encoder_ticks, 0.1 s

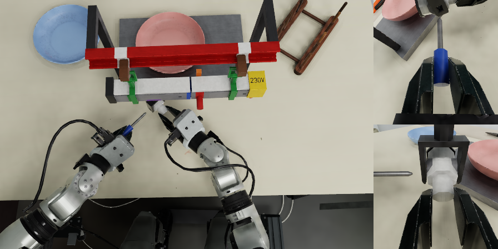R joints -36 -7 17 18 11 15 22, 388 38 70, 67 72 -17, 74 -68 1, 20. L joints -26 70 -37 -26 -36 23 6, 335 128 78, 80 -41 -44, -60 -65 -48, 14. Camera 136 -21 830, 28 1 -96, 2 -100 0
1639,1973,2241,2256,2172,2214,2301,20,1747,2839,1632,1757,1643,2313,2120,14

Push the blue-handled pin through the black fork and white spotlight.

1639,1973,2241,2256,2172,2214,2301,0,1748,2839,1633,1752,1645,2308,2123,0
